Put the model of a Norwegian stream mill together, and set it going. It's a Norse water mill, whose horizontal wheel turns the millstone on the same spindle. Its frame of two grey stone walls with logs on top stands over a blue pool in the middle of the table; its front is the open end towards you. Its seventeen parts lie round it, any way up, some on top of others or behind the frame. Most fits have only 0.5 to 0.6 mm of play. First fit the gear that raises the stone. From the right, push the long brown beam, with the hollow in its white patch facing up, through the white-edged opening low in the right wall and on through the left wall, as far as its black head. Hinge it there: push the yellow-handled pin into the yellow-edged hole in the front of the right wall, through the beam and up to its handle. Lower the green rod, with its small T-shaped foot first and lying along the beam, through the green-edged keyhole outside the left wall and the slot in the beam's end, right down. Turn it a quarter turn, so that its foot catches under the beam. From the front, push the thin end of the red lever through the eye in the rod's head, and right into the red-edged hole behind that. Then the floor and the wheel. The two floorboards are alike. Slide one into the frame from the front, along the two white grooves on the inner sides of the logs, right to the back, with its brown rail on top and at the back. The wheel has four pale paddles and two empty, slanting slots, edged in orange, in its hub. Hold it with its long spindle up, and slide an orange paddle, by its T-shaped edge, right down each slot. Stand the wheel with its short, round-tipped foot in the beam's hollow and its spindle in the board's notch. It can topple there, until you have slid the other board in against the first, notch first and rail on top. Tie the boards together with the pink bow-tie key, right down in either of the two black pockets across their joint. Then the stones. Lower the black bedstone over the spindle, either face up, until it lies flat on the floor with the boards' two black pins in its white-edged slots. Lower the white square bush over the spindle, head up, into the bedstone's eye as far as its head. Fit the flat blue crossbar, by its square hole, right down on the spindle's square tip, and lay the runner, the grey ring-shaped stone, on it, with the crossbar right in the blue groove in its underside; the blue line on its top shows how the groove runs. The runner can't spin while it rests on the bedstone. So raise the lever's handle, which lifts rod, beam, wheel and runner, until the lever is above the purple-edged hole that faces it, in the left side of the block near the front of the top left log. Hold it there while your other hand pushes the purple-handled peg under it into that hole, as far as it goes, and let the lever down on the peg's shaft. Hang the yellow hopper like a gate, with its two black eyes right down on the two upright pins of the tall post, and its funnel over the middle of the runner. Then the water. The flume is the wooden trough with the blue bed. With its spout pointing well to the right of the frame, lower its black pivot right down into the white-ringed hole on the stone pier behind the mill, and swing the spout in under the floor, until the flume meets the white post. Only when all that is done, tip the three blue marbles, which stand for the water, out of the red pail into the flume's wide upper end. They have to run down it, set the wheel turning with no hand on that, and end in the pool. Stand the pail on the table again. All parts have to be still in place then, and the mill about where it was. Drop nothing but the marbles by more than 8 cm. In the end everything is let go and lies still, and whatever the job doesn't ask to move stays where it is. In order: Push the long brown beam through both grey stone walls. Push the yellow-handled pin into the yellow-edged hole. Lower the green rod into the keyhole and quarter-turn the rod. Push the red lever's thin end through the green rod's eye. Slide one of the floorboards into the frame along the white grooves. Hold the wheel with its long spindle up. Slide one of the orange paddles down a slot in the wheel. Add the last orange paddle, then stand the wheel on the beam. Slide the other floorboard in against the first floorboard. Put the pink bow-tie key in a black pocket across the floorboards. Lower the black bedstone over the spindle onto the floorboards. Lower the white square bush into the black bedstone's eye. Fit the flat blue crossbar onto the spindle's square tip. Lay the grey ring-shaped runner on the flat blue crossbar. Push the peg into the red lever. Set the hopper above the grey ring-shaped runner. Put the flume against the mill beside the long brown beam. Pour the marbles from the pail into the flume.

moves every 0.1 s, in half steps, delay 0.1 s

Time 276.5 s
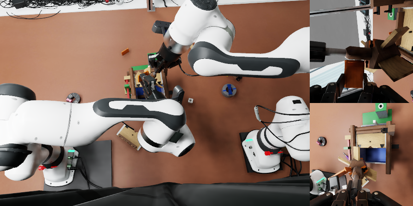C569 R499686354466594496593534513013e633622311 L483695351456528585495594467037e405629283

L500504497
L501506496
L501508496
L501510496
L501512496
L501512496
L501510496
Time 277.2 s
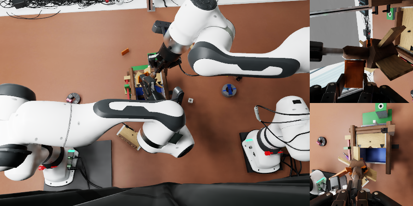C569 R499686354466594496593534513013e633622311 L483696351456528586494594466037e405629283

L501508496
L500508497
L500506497
L501506498
L501506498
